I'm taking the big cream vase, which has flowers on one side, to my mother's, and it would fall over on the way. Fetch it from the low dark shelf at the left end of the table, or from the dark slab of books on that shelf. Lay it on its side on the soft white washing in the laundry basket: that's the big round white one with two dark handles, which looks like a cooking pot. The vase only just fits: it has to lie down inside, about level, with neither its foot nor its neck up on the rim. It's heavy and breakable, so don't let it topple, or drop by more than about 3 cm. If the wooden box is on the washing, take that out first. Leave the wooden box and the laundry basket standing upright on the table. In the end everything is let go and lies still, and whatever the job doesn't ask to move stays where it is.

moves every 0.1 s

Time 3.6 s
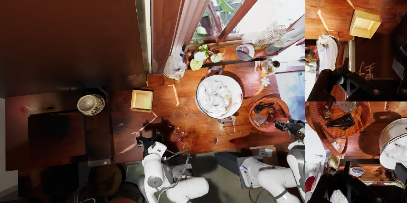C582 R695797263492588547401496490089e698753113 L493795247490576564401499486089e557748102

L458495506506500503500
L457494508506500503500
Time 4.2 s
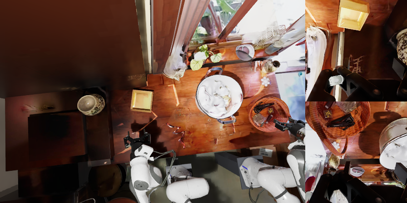C582 R695797263492588547401496490089e698753113 L475794248487569571401498484089e549745105

L453493509508500502500
L462494509506500502500
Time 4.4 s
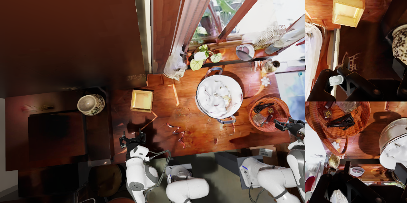C582 R695797263492588547401496490089e698753113 L469793249486566574401498483089e545744106

L460493509507500502500
L458492510508500502500
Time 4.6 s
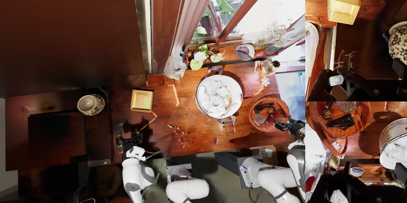C582 R695797263492588547401496490089e698753113 L463793249485564576402498483089e541744107

L452492510509500501500
L461494509507501501500
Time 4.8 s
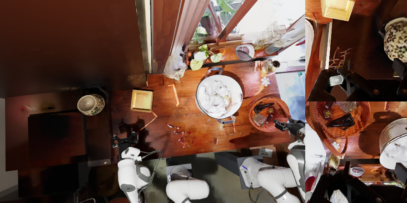C582 R695797263492588547401496490089e698753113 L458792250484561577402498482089e538744107

L460493510508501501500
L458492510508500501500
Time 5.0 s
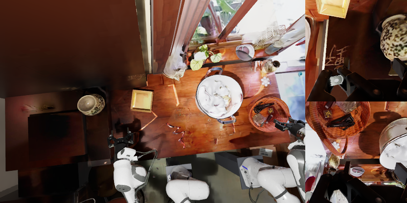C582 R695797263492588547401496490089e698753113 L453792250484559579402498482089e533745108

L453491510509500501500
L461493509508500501500
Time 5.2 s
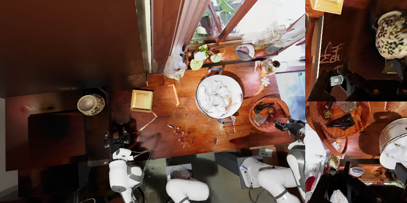C582 R695797263492588547401496490089e698753113 L445792251483555582402498481089e527747109

L460492511508500501500
L459491512510500501500
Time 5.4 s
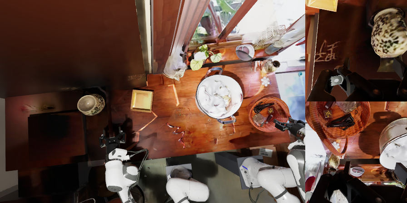C582 R695797263492588547401496490089e698753113 L439792252482553583402498480089e523748110

L454490513511500501500
L463491511510501501500
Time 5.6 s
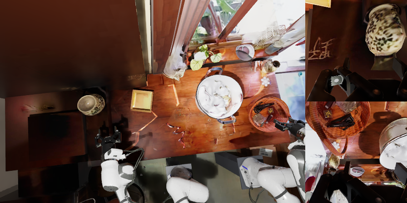C582 R695797263492588547401496490089e698753113 L433791253481550585402497480089e518749111

L462492513511501501500
L460492515512501501500
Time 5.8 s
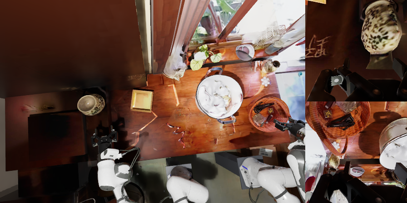C582 R695797263492588547401496490089e698753113 L429791254481548586402497479089e515751112

L455492517513501501500
L463493516511501500500
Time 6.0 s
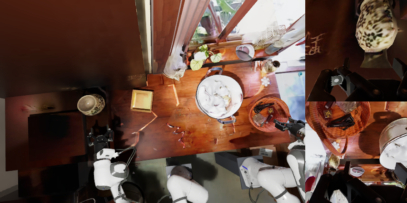C582 R695797263492588547401496490089e698753113 L421791256480543588402498479089e509755113

L467494519511501500500
L471495520511501500500
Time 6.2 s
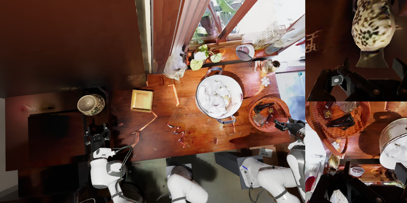C582 R695797263492588547401496490089e698753113 L417791258480540589402498479089e504758114

L474495520511500501500
L476496519510500501500
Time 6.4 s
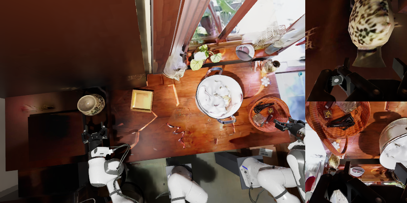C582 R695797263492588547401496490089e698753113 L414791260479537591402499478089e500761115

L479496516509500500500
L484496512507501500500
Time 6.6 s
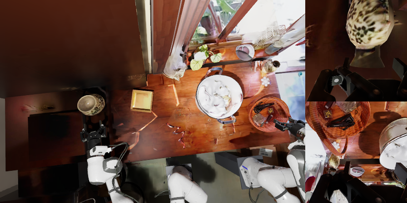C582 R695797263492588547401496490089e698753113 L412791262479534592402499478089e498763116

L487496511506501500500
L489497511505500501500
